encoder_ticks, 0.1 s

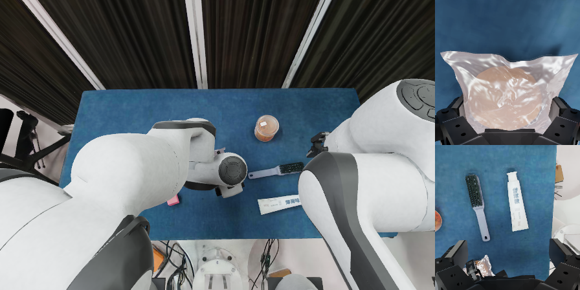R joints 1 -40 1 -153 1 112 45, 329 -239 307, -2 0 -100, -100 0 2, 85. L joints -21 23 -8 -137 68 163 23, 430 -7 16, 30 10 -95, -33 94 0, 78. Camera 198 -4 857, 35 0 -94, -1 -100 0
2056,1590,2057,302,2060,3326,2565,85,1811,2313,1962,487,2819,3897,2309,78

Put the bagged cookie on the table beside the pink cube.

2056,1590,2057,302,2060,3326,2565,85,1834,2219,1922,428,2698,3861,2366,78
